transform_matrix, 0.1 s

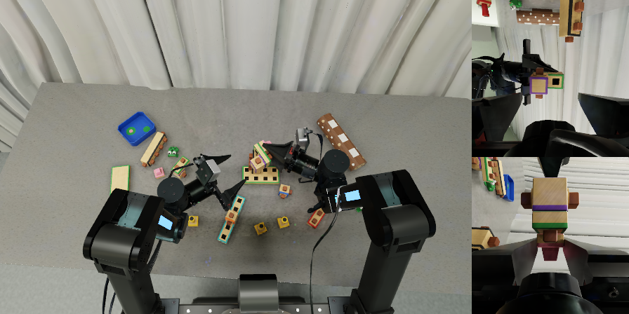R 414 -42 233, 46 89 0, -4 2 100, 30. L 356 43 231, 53 -85 -3, 85 53 -1, 80. Camera 55 30 936, 43 1 -90, -1 -100 -2
right matrix: -0.885 -0.042 0.463 0.414 0.462 0.022 0.886 -0.042 -0.047 0.999 0.000 0.233; gripper: 0.030
left matrix: -0.028 0.850 0.527 0.356 0.020 0.527 -0.850 0.043 -0.999 -0.013 -0.032 0.231; gripper: 0.080

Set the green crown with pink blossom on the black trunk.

right matrix: -0.905 -0.177 0.387 0.401 0.375 0.096 0.922 -0.049 -0.201 0.979 -0.021 0.235; gripper: 0.000
left matrix: -0.144 0.785 0.603 0.343 0.059 0.615 -0.786 0.076 -0.988 -0.078 -0.135 0.227; gripper: 0.082
